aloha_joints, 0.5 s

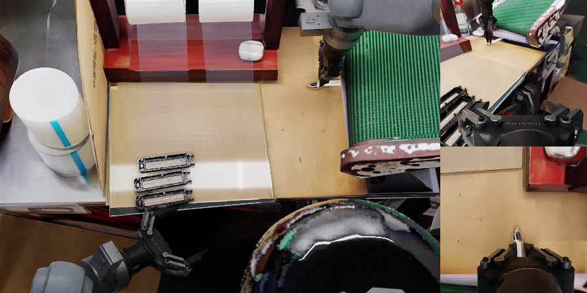R joints 34 56 -124 69 64 -18 -39, 523 -371 19, 2 4 -100, 94 -35 0, 14. L joints 88 -50 -16 -112 -9 10 49, 294 27 63, 21 -86 -47, -97 -24 0, 102. Camera 4 87 1161, 36 -15 -92, -37 -93 0
[1.530, -0.877, -0.284, -1.949, -0.154, 0.170, 0.854, 1.00, 0.594, 0.975, -2.170, 1.197, 1.119, -0.312, -0.676, 0.14]

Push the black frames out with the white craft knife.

[1.530, -0.877, -0.284, -1.949, -0.154, 0.170, 0.854, 1.00, 0.656, 0.895, -2.168, 1.410, 1.097, -0.390, -0.568, 0.00]
